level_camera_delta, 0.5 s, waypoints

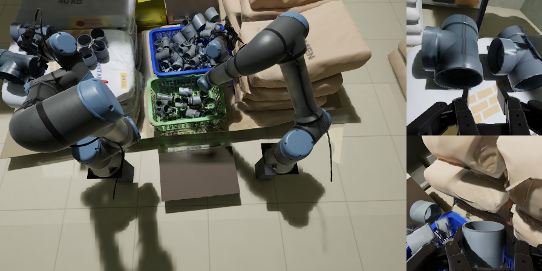R 158 999 1003, 33 52 79, 75 36 -55, 57. L -683 783 670, -73 60 34, 24 -25 94, 42. Camera 1256, 1 93 36, 100 -1 0

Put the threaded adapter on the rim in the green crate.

R431490345477544546460 L500500500500500500499
